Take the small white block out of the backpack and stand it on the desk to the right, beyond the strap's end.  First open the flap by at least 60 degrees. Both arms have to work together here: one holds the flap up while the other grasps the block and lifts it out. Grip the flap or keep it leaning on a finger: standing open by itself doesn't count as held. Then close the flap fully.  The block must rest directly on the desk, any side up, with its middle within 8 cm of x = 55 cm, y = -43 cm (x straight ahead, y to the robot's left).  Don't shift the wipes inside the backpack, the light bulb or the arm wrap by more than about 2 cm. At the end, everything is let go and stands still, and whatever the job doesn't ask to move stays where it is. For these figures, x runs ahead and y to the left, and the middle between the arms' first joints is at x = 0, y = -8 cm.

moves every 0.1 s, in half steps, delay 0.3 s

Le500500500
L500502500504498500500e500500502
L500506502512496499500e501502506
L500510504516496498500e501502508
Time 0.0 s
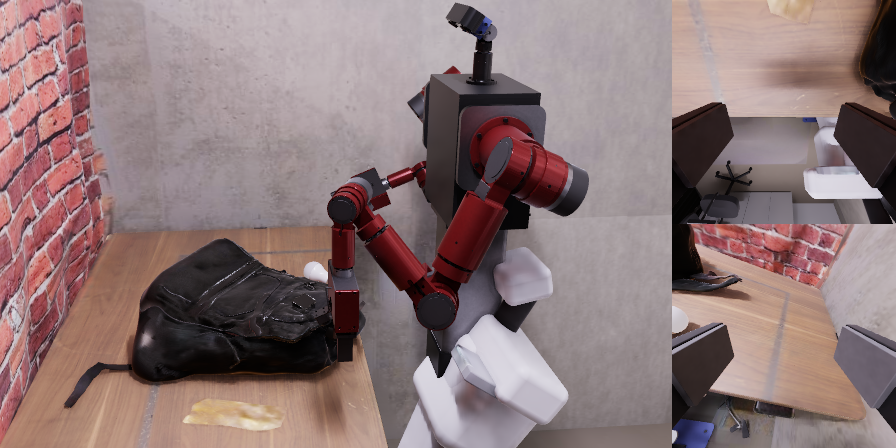C520 R495682788408538491480473594078e628649801 L499681569500600500491500600078e544660572

L500512504520496500500e503502510
L499514506526494501500e504504515
L501516510530492501500e504504517
L500516514534490504500e504504521
L500518518538490506500e506504523
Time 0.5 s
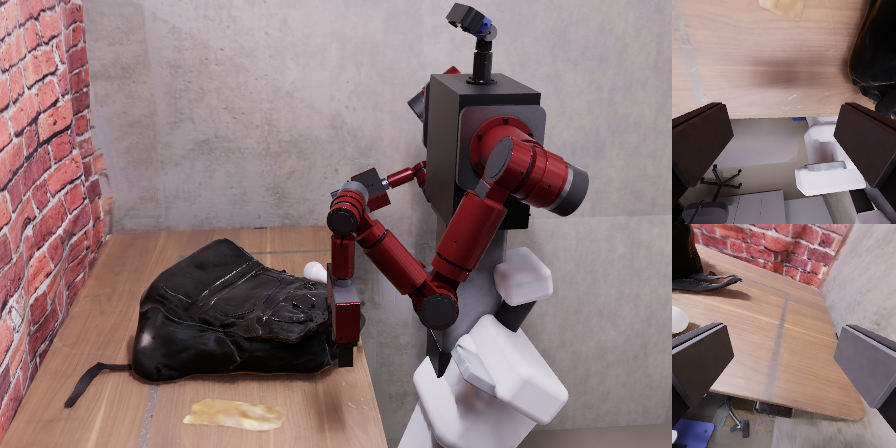C520 R495682788408538491480473594078e628649801 L499684569500599514487486598078e545660573

L497518524542490506500e503504525
L497516526543488509500e503502528
L495514530545484513500e505502531
L493512531547482515500e505502533
L492510533546482517500e504500535
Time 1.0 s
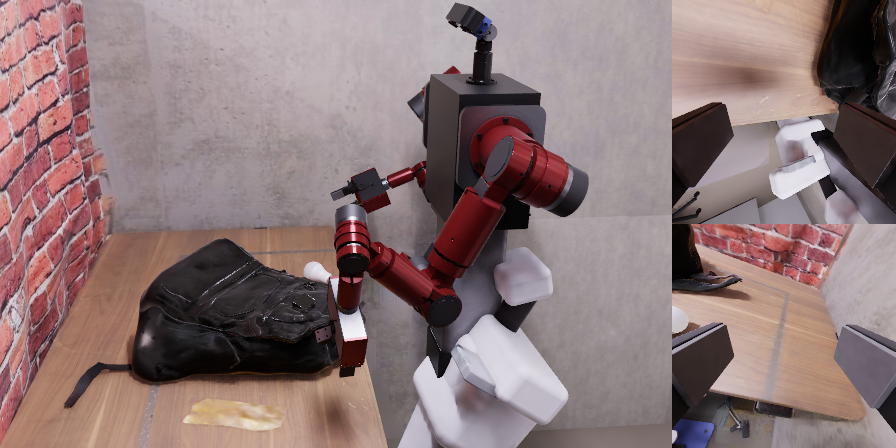C520 R495682788408538491480473594078e628649801 L499688574493588547481453586078e546661579

L490506533544480521500e504500537
L490504533544478521500e502498538
L489502531542476521500e502496538
L487498529540474522500e502496536
L487496525536472522500e500494536
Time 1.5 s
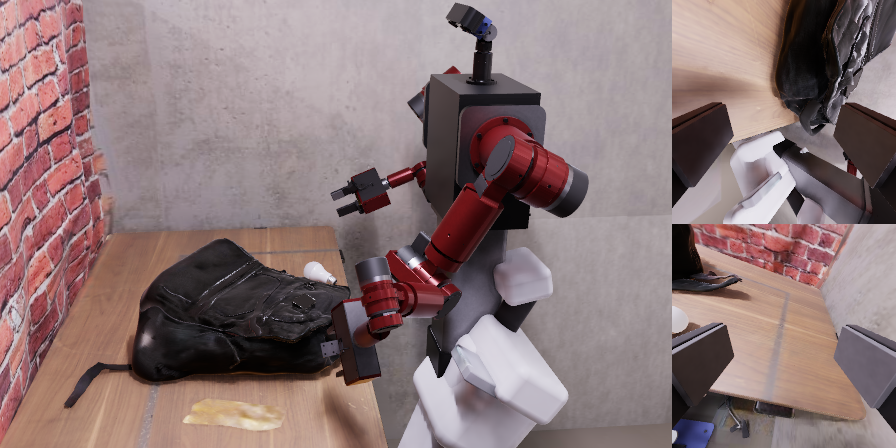C520 R495682788408538491480473594078e628649801 L497691582470558575480419555078e547662588

L488496521532472520500e498494534
L490494519530474519500e499492530
L492494515526474517500e499492528
L493496511523476514500e499494524
L493496507519480512500e498494520
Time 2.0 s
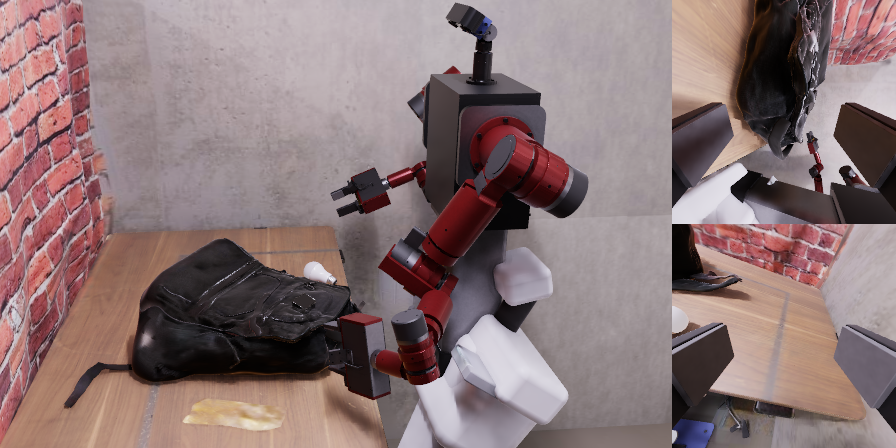C520 R495682788408538491480473594078e628649801 L494690589442523578489403520078e547660597

L495496506515484510500e498494516
L496498504509488507500e499496512
L498500502506492503500e499498508
Le500498504
hold
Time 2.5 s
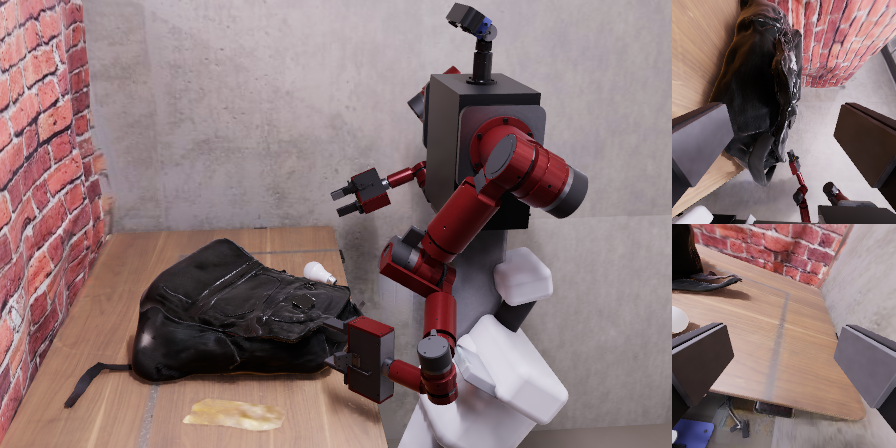C520 R495682788408538491480473594078e628649801 L492689591426502568499400502078e547659603

hold
hold
hold
L489500505500500502464
L477500508500502502464
L473500509500502500480
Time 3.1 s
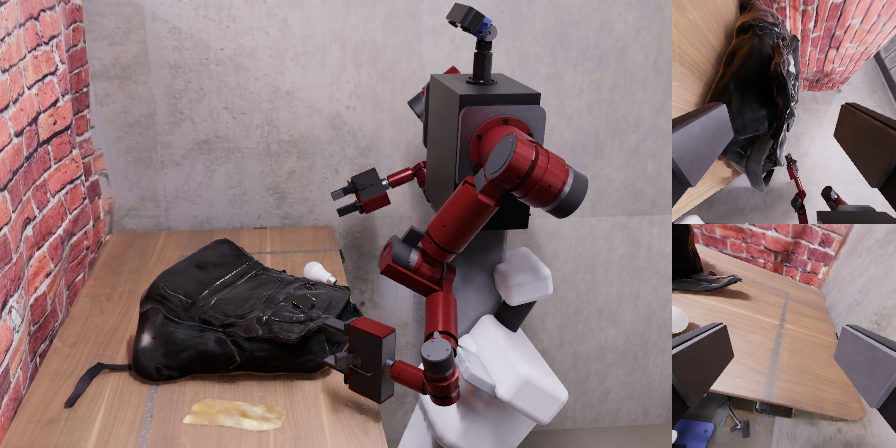C520 R495682788408538491480473594078e628649801 L492689591425500566499400500078e547659604

L473500509500500500495
L475500511
L475502511500502500500
L475502511
L481500508
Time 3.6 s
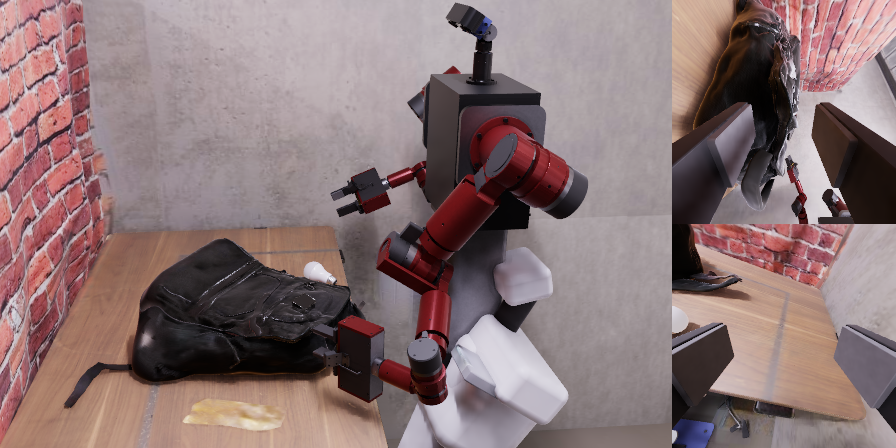C520 R495682788408538491480473594078e628649801 L486690593425500566500400500043e546657604

L481498510
L478500514
L478500518
L482500514
L484498514
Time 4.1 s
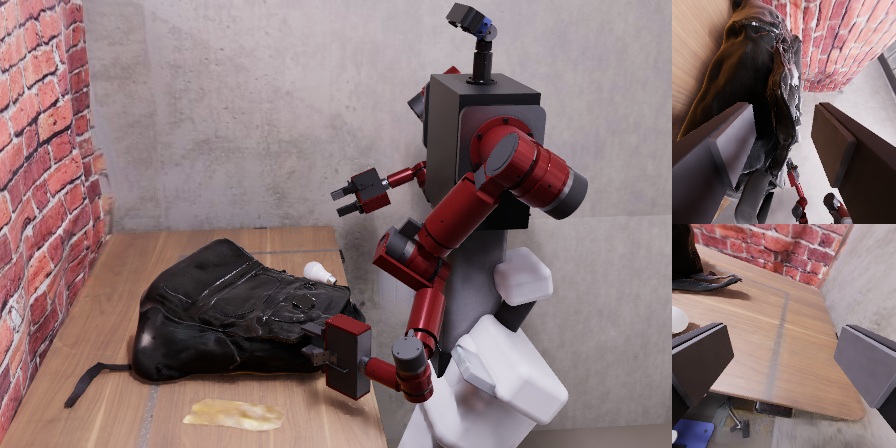C520 R495682788408538491480473594078e628649801 L480690595425500567500400500042e544656605

L482498518
L480500520
L487500513
L495490506
L500482502
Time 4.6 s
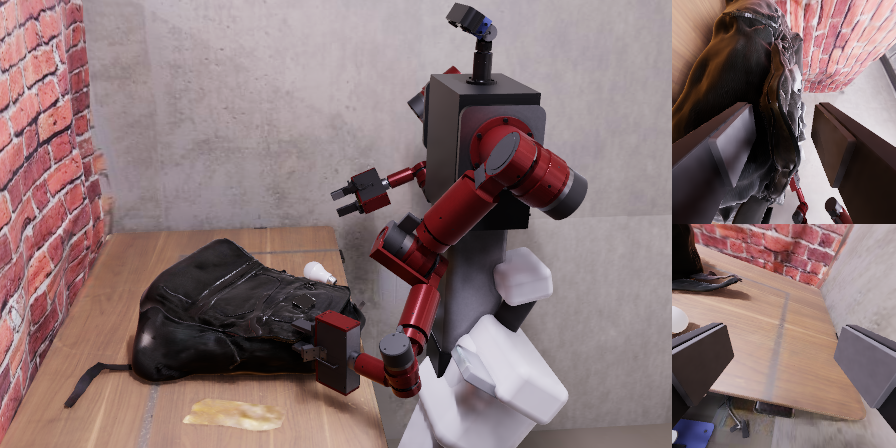C520 R495682788408538491480473594078e628649801 L475690600425500567500400500042e543654607

L500476502497502494500
L498474500494502485500
L496470502494500483500
L496470504494498485500
L494472503494500485500
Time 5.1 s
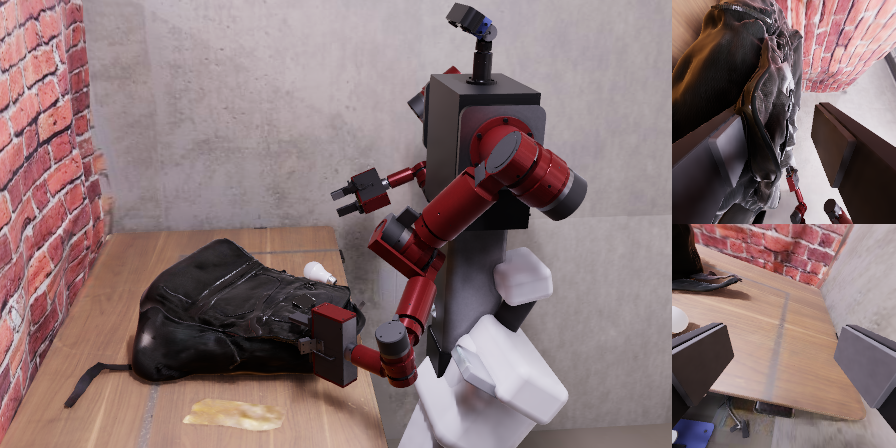C520 R495682788408538491480473594078e628649801 L474686601426504567496400502042e541651610

L494472503494500483500
L492470503494500483500
L491470505494500485500
L491472505494500485500
L491472505494500483500
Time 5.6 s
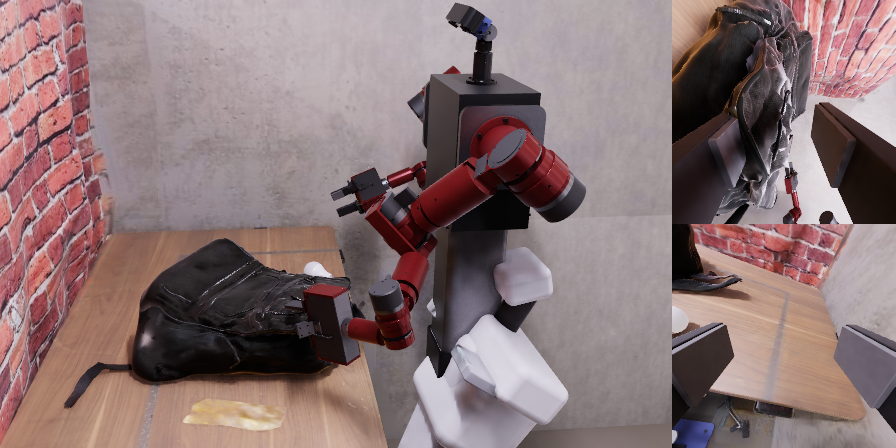C520 R495682788408538491480473594078e628649801 L473680601428521566479402508042e538644616

L489472505494500483500
L489472505494500485500e481458512
L487472505494500485500e481456512
L485470506494500485500
L485472506494500483500
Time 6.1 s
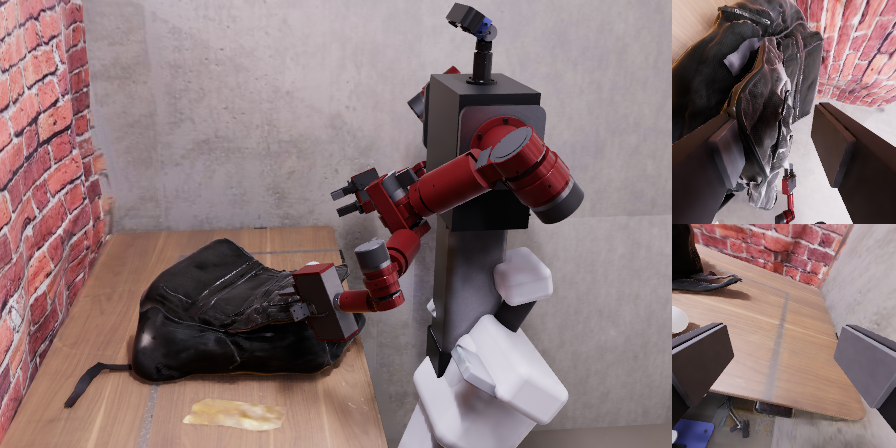C520 R495682788408538491480473594078e628649801 L471673602433536564464408514042e534636620

L485472506494500485500
L485474506494502485500
L485476506494502483500
L483476506494500483500
L483476508494500485500
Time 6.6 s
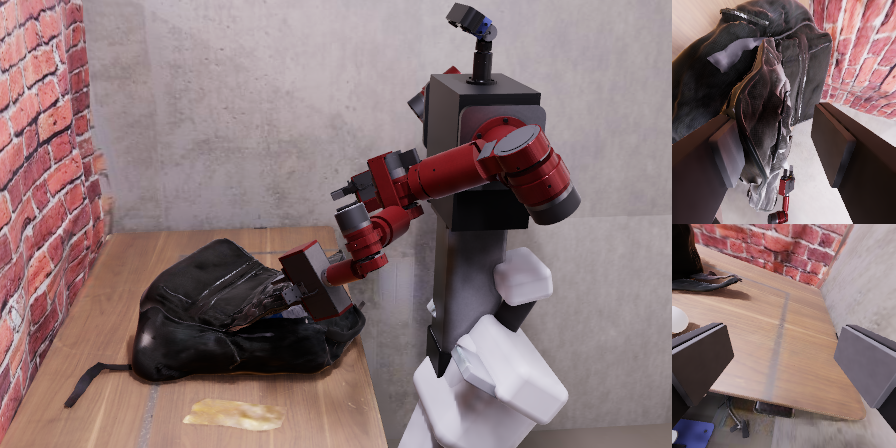C520 R495682788408538491480473594078e628649801 L468667603439550562450416520042e531627623

L483476508494500485500
L483478508494500483500e497502494
L481478508494500483500e495508489
L483486506494502483500
L481484506494500483500
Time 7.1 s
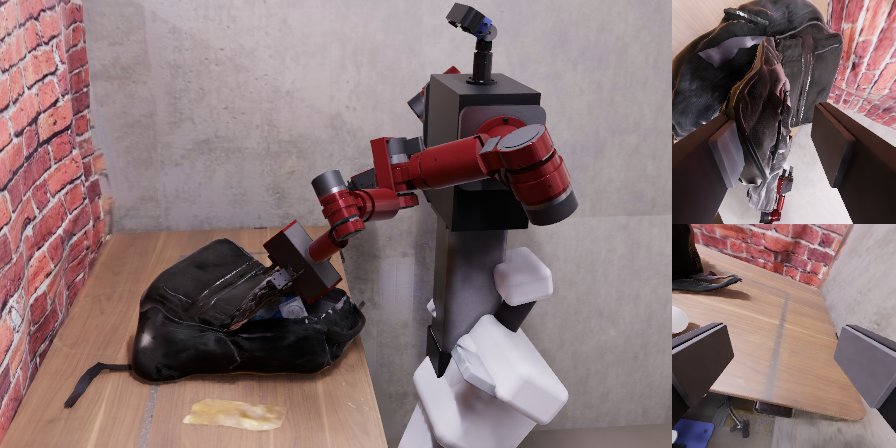C520 R495682788408538491480473594078e628649801 L464661605448563558437426524042e529621624

L481482506492500483500
L481480508494500483500e488506477
L479482506494500485500e487512470
L484494502492502485500
L483490504494500485500
